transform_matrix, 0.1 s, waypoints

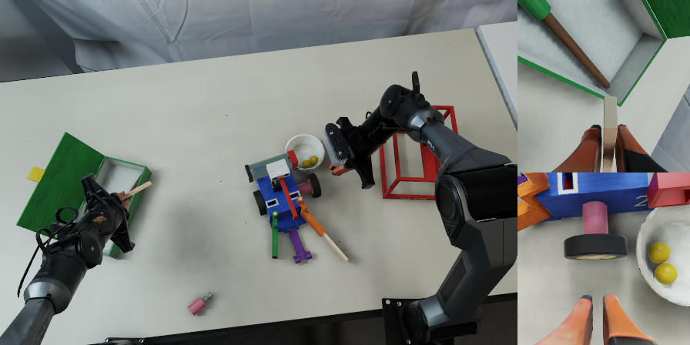R 326 -186 80, -11 43 -90, 99 11 -7, 0. L 305 274 117, 66 -4 -75, 73 28 62, 5. Camera 9 -5 867, 39 -1 -92, -12 -99 -4
right matrix: -0.073 0.991 -0.112 0.326 0.897 0.114 0.428 -0.186 0.437 -0.070 -0.897 0.080; gripper: 0.000
left matrix: -0.189 0.729 0.658 0.305 0.958 0.283 -0.039 0.274 -0.215 0.623 -0.752 0.117; gripper: 0.005

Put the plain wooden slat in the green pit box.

right matrix: -0.065 0.992 -0.109 0.326 0.895 0.107 0.432 -0.186 0.441 -0.070 -0.895 0.079
left matrix: -0.441 0.694 0.569 0.302 0.820 0.570 -0.059 0.290 -0.365 0.440 -0.820 0.097; gripper: 0.000
